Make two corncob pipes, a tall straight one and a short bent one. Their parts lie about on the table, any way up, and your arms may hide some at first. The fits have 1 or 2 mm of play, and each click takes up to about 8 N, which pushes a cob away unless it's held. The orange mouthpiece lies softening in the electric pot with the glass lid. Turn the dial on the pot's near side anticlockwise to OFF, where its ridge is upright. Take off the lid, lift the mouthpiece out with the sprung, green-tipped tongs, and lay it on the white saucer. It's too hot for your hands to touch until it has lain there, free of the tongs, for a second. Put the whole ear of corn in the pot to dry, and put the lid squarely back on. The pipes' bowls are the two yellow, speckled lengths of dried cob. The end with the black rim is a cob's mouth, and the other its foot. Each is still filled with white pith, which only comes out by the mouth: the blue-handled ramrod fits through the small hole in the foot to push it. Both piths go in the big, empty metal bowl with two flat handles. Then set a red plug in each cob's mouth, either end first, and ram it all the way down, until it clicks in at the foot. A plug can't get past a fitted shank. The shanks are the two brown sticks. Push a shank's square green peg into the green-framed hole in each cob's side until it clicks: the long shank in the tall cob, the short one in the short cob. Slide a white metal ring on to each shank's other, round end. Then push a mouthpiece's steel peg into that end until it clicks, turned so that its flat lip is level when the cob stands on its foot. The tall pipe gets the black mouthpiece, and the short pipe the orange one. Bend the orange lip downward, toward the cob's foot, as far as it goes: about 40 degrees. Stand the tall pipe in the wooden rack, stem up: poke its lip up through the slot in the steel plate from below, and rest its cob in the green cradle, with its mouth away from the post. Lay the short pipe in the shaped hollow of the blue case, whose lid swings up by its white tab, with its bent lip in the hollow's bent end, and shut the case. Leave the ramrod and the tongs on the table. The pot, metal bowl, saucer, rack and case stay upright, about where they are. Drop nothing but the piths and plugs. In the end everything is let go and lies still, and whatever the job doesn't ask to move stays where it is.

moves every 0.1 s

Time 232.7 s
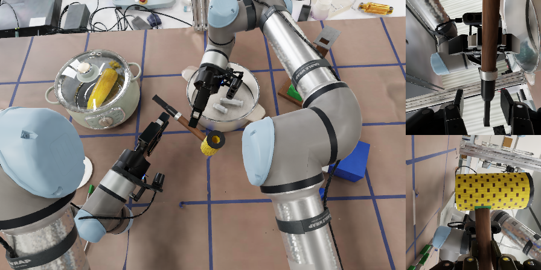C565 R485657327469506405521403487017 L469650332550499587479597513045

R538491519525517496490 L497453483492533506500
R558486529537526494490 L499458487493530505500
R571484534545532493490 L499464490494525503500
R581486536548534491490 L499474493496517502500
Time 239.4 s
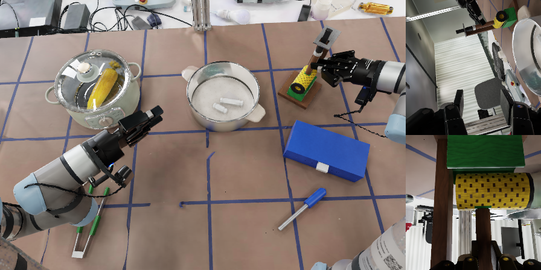C565 R577664383425537556440500420017 L469636327576510565478597512045

R500507499
R500505499
R500504499
R500503499
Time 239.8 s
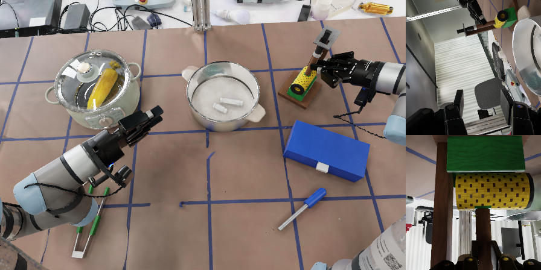C565 R577665383426537556440500420017 L469636327576510565478597512045

R500503500
R500502500
hold
hold
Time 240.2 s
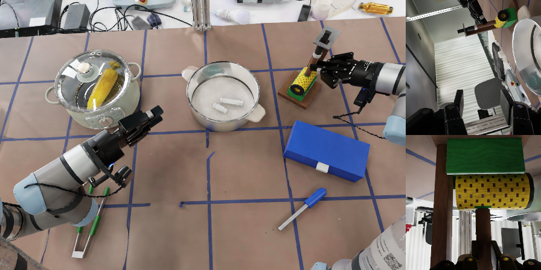C565 R577666383426537556440500420017 L469636327576510565478597512045

hold
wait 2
R500499500501500501515
R500499500501500501515
R500499499500500501515
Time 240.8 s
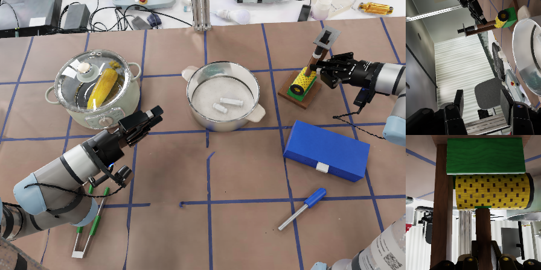C565 R577666383425537556440500420018 L469636327576510565478597512045

R501500499500500500515
R501500499500500500515
hold
R508496494
